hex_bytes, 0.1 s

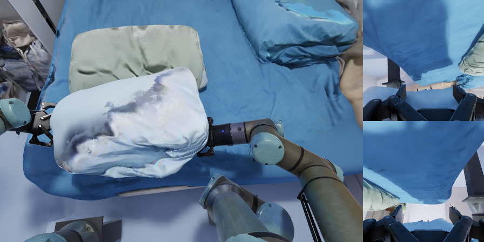R 65 626 233, -87 49 5, -2 6 -100, 86. L -346 591 251, 88 47 5, 4 -17 98, 87. Camera 759, 6 89 44, 100 -7 0

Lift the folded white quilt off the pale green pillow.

83E80C82980080080003883F7ED81E800800800034
